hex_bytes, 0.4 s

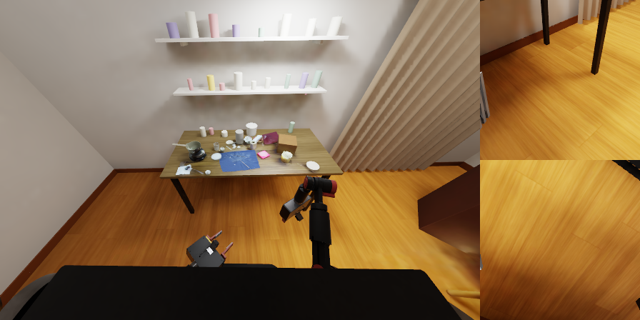R 253 709 311, 0 100 0, -86 0 -51, 70. L -80 716 206, 64 35 69, 74 0 -68, 70. Base. Camera 784, -1 69 73, 100 1 0

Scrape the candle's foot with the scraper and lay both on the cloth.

8008008008008008000008008008008008008000008F384A813
